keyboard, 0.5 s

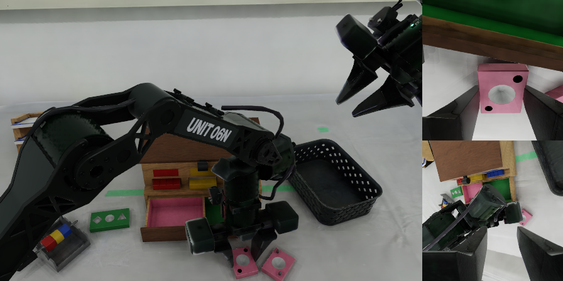R 205 270 424, -54 84 7, 83 54 -10, 30. L 57 546 344, 6 97 -22, 97 0 26, 40. Camera 561, 0 62 78, 100 0 0

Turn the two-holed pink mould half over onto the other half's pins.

R> a54 f6 s8 k15 q1 j12 z18 L> a12 r81 w7 i17 e3 l14 x11
